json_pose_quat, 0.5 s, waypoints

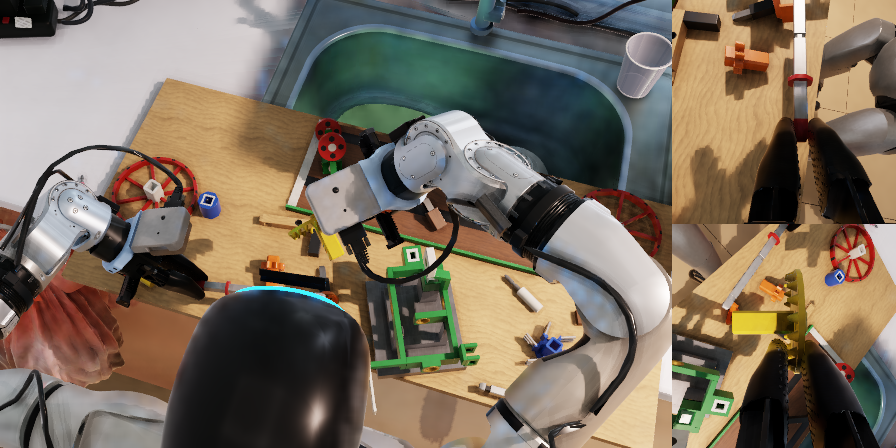R 277 6 198, 2 54 -84, 74 56 38, 9. L 224 167 72, -5 -72 -69, -99 -4 11, 9. Camera -90 -50 860, 47 8 -88, 16 -99 0
{"right": {"position": [0.277, 0.006, 0.198], "rotation": [0.103, -0.390, -0.877, -0.262], "gripper": 0.009}, "left": {"position": [0.224, 0.167, 0.072], "rotation": [0.307, 0.679, -0.619, 0.247], "gripper": 0.009}}

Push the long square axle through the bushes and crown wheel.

{"right": {"position": [0.216, -0.074, 0.231], "rotation": [-0.066, -0.116, -0.981, -0.143], "gripper": 0.000}, "left": {"position": [0.182, 0.096, 0.093], "rotation": [0.449, 0.772, -0.435, 0.111], "gripper": 0.000}}
